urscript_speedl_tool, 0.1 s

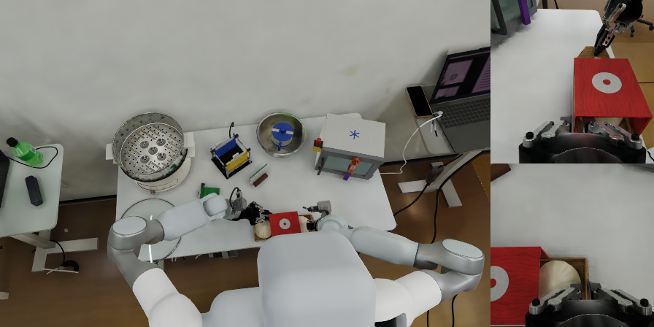R 250 1359 379, -4 94 35, 100 0 10, 11. L 81 1367 409, 76 64 7, 10 0 -100, 18. Camera 1409, -2 90 43, 100 2 0

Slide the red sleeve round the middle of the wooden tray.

speedl(in_tool([0.040, -0.007, -0.095, 0.00, 0.00, 0.00]), a=5) # right
rq_move(227) # right
speedl(in_tool([-0.025, -0.005, -0.082, 0.00, 0.00, 0.00]), a=5) # left
rq_move(202) # left
